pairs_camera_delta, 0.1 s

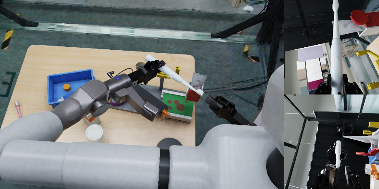R 223 13 954, -75 -65 11, -17 36 92, 34. L 60 -92 981, 76 -39 52, -24 58 78, 24. Camera 1115, 0 -49 -87

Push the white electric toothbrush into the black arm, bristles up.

R: position x=+0 y=+0 z=+0 grip=+1 | L: position x=+6 y=-14 z=-4 rotation rx=+2.3 ry=-0.3 rz=+1.9 grip=-23
